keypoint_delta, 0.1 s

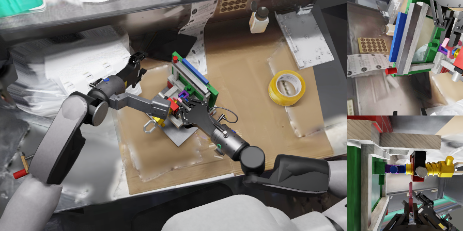R 23 915 331, -67 25 70, -72 3 -69, 6. L -85 880 432, 40 58 71, -19 81 -56, 44. Camera 1099, 0 95 30, 100 0 0

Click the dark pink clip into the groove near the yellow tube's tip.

R501503504495500494504499503 L500500500500496503498504498
